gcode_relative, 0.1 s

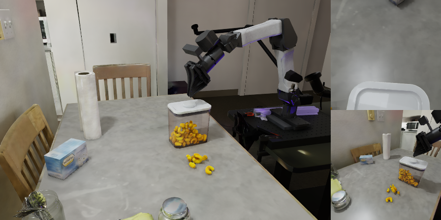R 508 48 208, 75 15 -64, 19 -98 -1, 12. Camera 823 933 519, -22 -90 -37, -97 24 -1

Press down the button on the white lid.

G91 G1 X2.2 Y-0.1 Z-5.6 A-0.3 B0.3 C0.0 S12.4
